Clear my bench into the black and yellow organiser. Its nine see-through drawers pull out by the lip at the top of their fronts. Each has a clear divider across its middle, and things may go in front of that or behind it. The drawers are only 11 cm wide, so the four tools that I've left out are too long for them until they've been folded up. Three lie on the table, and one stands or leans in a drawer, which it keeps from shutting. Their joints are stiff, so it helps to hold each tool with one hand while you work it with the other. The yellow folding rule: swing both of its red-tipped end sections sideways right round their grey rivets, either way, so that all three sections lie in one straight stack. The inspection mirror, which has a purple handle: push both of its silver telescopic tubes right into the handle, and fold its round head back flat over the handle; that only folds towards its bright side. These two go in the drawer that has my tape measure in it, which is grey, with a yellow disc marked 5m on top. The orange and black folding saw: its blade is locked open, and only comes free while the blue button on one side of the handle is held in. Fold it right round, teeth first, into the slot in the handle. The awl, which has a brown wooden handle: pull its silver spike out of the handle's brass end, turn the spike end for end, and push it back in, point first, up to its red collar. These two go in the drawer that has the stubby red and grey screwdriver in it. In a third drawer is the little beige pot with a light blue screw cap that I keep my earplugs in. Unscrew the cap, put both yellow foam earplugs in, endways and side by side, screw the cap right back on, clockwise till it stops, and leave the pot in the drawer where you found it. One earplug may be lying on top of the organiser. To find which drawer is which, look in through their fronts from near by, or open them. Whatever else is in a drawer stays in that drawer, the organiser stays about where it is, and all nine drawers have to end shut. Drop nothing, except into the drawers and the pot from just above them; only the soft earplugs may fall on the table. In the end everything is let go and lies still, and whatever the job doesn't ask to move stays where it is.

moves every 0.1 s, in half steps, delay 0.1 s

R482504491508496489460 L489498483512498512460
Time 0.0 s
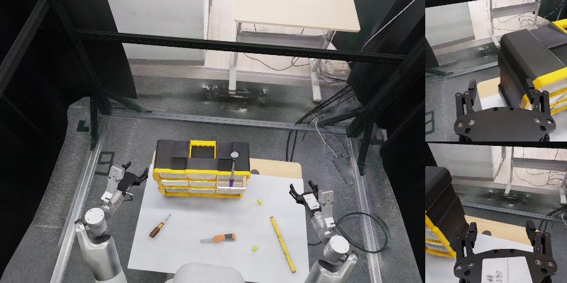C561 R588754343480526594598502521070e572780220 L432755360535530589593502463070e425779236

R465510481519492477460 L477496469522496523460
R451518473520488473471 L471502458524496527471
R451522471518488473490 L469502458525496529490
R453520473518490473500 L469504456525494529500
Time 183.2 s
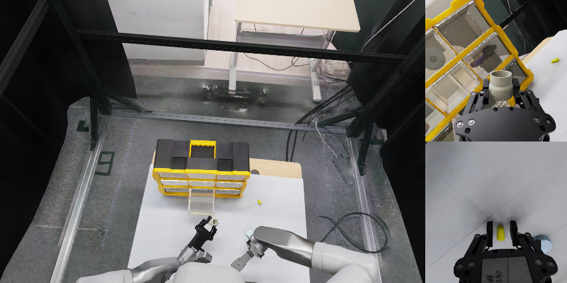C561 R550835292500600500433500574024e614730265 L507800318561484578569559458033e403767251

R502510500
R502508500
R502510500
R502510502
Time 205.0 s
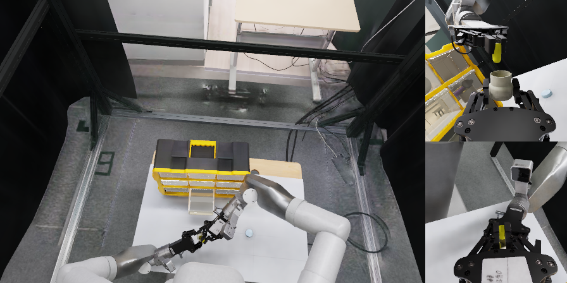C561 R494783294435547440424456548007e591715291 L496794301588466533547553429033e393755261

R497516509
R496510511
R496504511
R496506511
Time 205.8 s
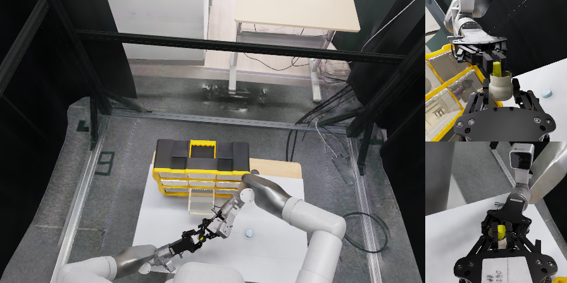C561 R492787297435551443424458549014e588716292 L496794301588466533547553429033e393755261

hold
hold
hold
hold
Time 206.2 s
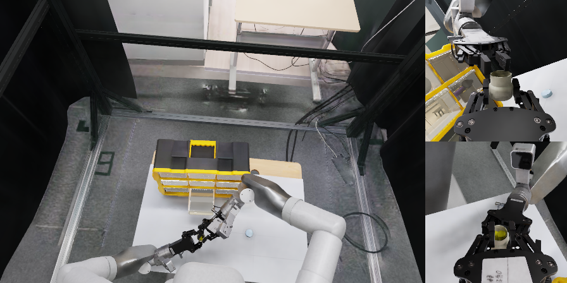C561 R492788297436551443423458548019e589715292 L496794301588466533547553429033e393755261

R512476500
R526452498
R520462501e530486485
R509486503e515502492
hold
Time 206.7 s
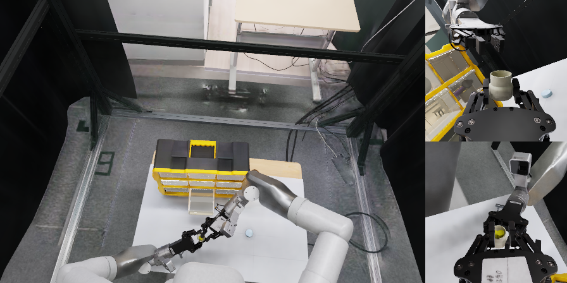C561 R495782297436552443423458548019e592713290 L496794301588466533547553429033e393755261

hold
hold
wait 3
R517514503510488500527
R533530507522476499527
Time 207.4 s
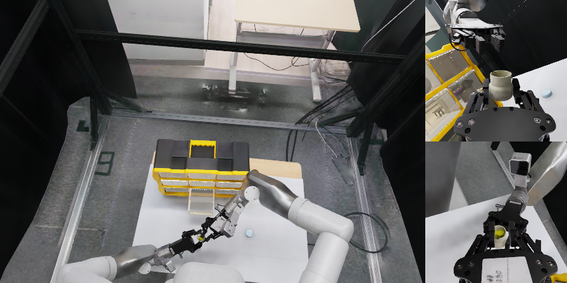C561 R496782297437552443422457546023e592713290 L496794301588466533547553429033e393755261

R541536514526474496518
R539534514526472498500
R539534514528472498500
R536534513526472498500
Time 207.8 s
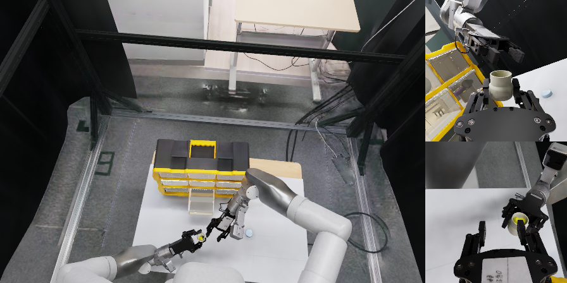C561 R504788298448562442415453525045e591714291 L496794301588466533547553429033e393755261

R536532513526472498500
R538534512526474498500
R536530511526474500500
R538532508524472500500
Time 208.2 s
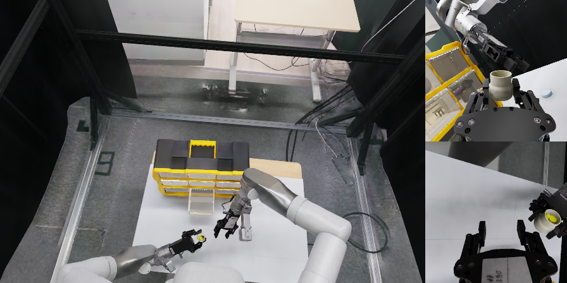C561 R514797302464577447412453493045e592716290 L496794301588466533547553429033e393755261

R536532509524472500500
R536532509524474498500
R534530509524474500500
R538530508524470498500
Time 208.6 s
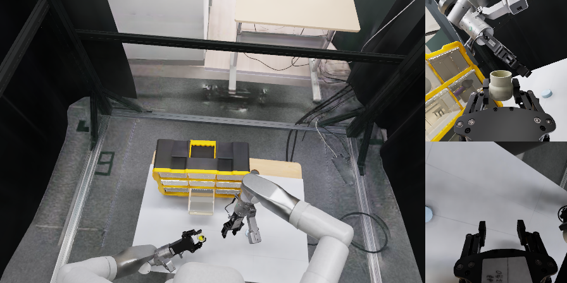C561 R522804304474586457415458468045e595719287 L496794301588466533547553429033e393755261

R550534510527468494500e508468499
R546534509526470496500
R540534508524472498500
R537532504524472500500
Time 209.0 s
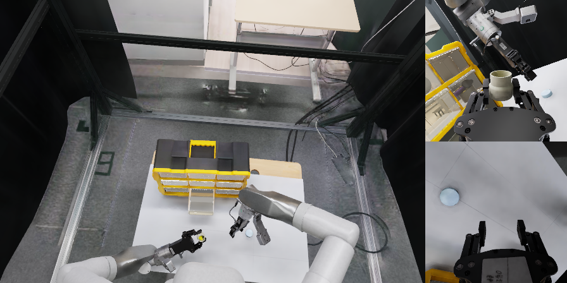C561 R531812308485594471424470442045e597715286 L496794301588466533547553429033e393755261

R535532503524472500500
R537534502524472498500e524490482
R518520497512484500500e504470499
R524516498510486498500
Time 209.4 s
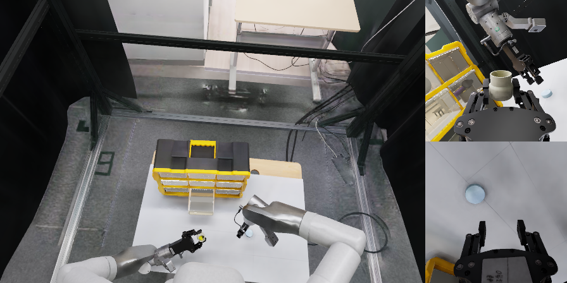C561 R538818309490598485437482425045e603717282 L496794301588466533547553429033e393755261

R526518508516482498500
R527522502514484498500e506474497
R514512498508490499500e497468505
R516508501508490497500
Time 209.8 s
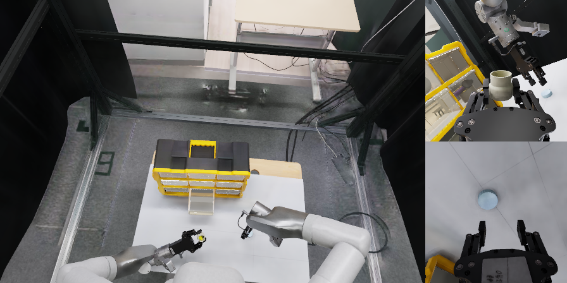C561 R543822310492600494445491417045e604713281 L496794301588466533547553429033e393755261

R513508504508490499500
R512510500506492501500
R512510500506494499500e500486500
R510508498506494499500e498486502
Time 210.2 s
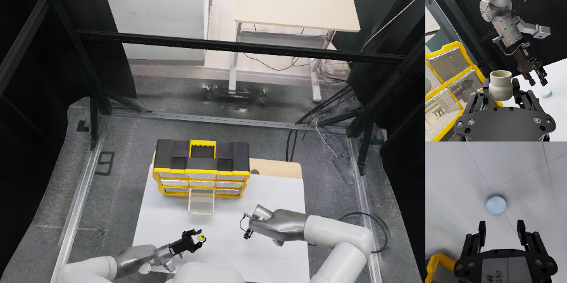C561 R545824311493600499450496414045e604711281 L496794301588466533547553429033e393755261

R510508500506492499500
R510508502506492499500
R508506499504496499500
R504502497
